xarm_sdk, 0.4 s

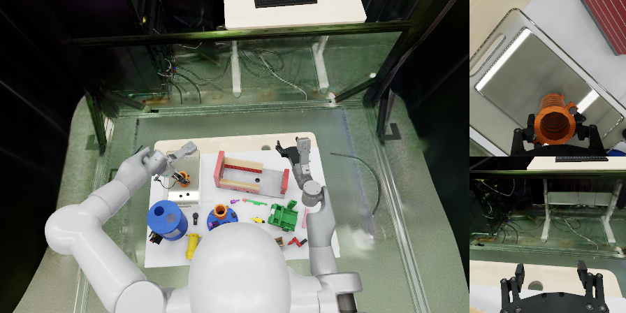R 565 -222 224, 95 13 -27, 14 -99 1, 70. L 499 235 84, 18 -19 -97, -73 -69 0, 53. Camera 30 4 1229, 43 -1 -90, -6 -100 -2
right.set_servo_cartesian([565.0, -222.2, 224.2, 177.9, -74.4, 10.0])
right.set_gripper_position(850)
left.set_servo_cartesian([499.2, 235.0, 84.5, -180.0, -14.8, -46.5])
left.set_gripper_position(637)

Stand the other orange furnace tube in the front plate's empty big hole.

left.set_servo_cartesian([498.9, 235.2, 105.2, -180.0, -14.7, -46.5])
left.set_gripper_position(138)
